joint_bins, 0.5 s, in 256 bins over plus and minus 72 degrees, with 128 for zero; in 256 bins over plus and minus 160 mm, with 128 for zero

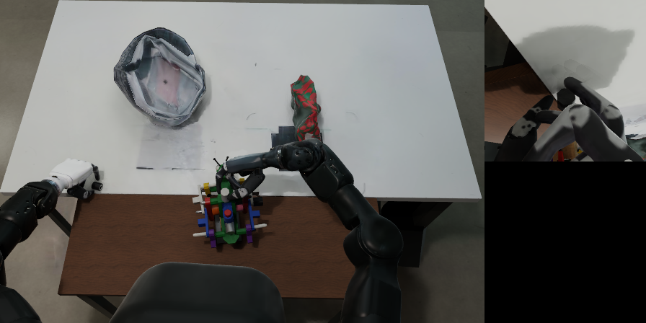R joints -72 -24 56 39 24 -15 54, 453 16 175, -79 57 -23, 57 82 3, 20, tips -74 91 151, -80 134 160, -83 101 130, -110 121 131, -96 103 84. L joints -59 57 -87 39 -6 -11 1, 538 385 13, -4 -58 -81, 97 -21 10, 31, tips 65 96 155, 69 148 160, 74 111 130, 101 133 132, 88 112 84. Camera 28 -40 1102, 49 2 -87, 5 -100 1

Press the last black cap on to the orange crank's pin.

128 128 128 128 128 128 128 0 128 128 128 128 128 128 128 128 128 128 128 128 128 128 128 126 131 128 122 127 132 126 0 128 130 127 127 123 127 128 128 128 128 128 128 128 128 128
